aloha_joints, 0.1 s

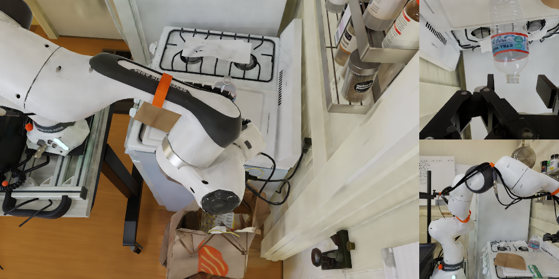R joints -61 27 37 -103 40 98 -115, 573 -77 239, 8 86 -50, -97 18 15, 52. Camera 529 -504 909, -1 46 -89, 100 1 0
[-1.070, 0.474, 0.654, -1.806, 0.697, 1.714, -2.003, 0.60]

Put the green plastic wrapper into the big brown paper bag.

[-0.943, 0.178, 0.619, -2.005, 0.449, 2.012, -1.742, 0.60]
